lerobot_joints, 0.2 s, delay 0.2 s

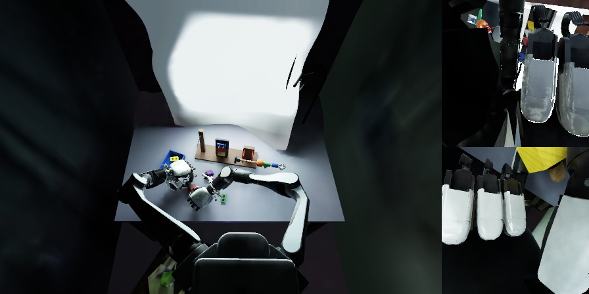R joints -24 -107 84 -115 52 -23, 294 181 28, -4 -4 -100, 71 -71 0, 44, tips 42 111 74, 46 40 80, 22 79 11, 36 77 -2, 48 77 -19. L joints 69 -60 86 31 -64 19, 363 250 25, -40 -49 -77, 75 -66 3, 24, tips 20 -98 80, 21 -47 81, 16 -73 18, 32 -72 8, 49 -71 -4. Camera -127 50 1248, 51 3 -86, 6 -100 0
{"right_j1.pos": -24.3, "right_j2.pos": -106.5, "right_j3.pos": 84.4, "right_j4.pos": -114.7, "right_j5.pos": 52.2, "right_j6.pos": -22.9, "right_grip.pos": 47, "right_thumb_x.pos": 42.2, "right_thumb_y.pos": 110.9, "right_thumb_z.pos": 74.1, "right_index_x.pos": 45.5, "right_index_y.pos": 40.2, "right_index_z.pos": 80.5, "right_middle_x.pos": 22.5, "right_middle_y.pos": 78.7, "right_middle_z.pos": 10.9, "right_ring_x.pos": 35.7, "right_ring_y.pos": 77.5, "right_ring_z.pos": -2.4, "right_little_x.pos": 47.5, "right_little_y.pos": 76.5, "right_little_z.pos": -19.0, "left_j1.pos": 69.3, "left_j2.pos": -60.3, "left_j3.pos": 85.9, "left_j4.pos": 31.3, "left_j5.pos": -64.1, "left_j6.pos": 19.2, "left_grip.pos": 26, "left_thumb_x.pos": 20.2, "left_thumb_y.pos": -97.6, "left_thumb_z.pos": 80.2, "left_index_x.pos": 20.7, "left_index_y.pos": -46.7, "left_index_z.pos": 81.3, "left_middle_x.pos": 15.6, "left_middle_y.pos": -73.1, "left_middle_z.pos": 17.9, "left_ring_x.pos": 32.0, "left_ring_y.pos": -72.2, "left_ring_z.pos": 7.6, "left_little_x.pos": 48.7, "left_little_y.pos": -71.3, "left_little_z.pos": -3.6}

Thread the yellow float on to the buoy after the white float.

{"right_j1.pos": -24.1, "right_j2.pos": -107.3, "right_j3.pos": 85.7, "right_j4.pos": -114.6, "right_j5.pos": 52.9, "right_j6.pos": -22.6, "right_grip.pos": 32, "right_thumb_x.pos": 42.2, "right_thumb_y.pos": 111.1, "right_thumb_z.pos": 74.1, "right_index_x.pos": 45.5, "right_index_y.pos": 40.2, "right_index_z.pos": 80.5, "right_middle_x.pos": 22.5, "right_middle_y.pos": 78.7, "right_middle_z.pos": 10.9, "right_ring_x.pos": 35.7, "right_ring_y.pos": 77.5, "right_ring_z.pos": -2.4, "right_little_x.pos": 47.5, "right_little_y.pos": 76.5, "right_little_z.pos": -19.0, "left_j1.pos": 69.3, "left_j2.pos": -60.3, "left_j3.pos": 85.9, "left_j4.pos": 31.3, "left_j5.pos": -64.1, "left_j6.pos": 19.2, "left_grip.pos": 11, "left_thumb_x.pos": 20.7, "left_thumb_y.pos": -97.6, "left_thumb_z.pos": 80.0, "left_index_x.pos": 20.7, "left_index_y.pos": -46.5, "left_index_z.pos": 81.4, "left_middle_x.pos": 15.6, "left_middle_y.pos": -73.1, "left_middle_z.pos": 17.9, "left_ring_x.pos": 32.0, "left_ring_y.pos": -72.2, "left_ring_z.pos": 7.6, "left_little_x.pos": 48.7, "left_little_y.pos": -71.3, "left_little_z.pos": -3.6}
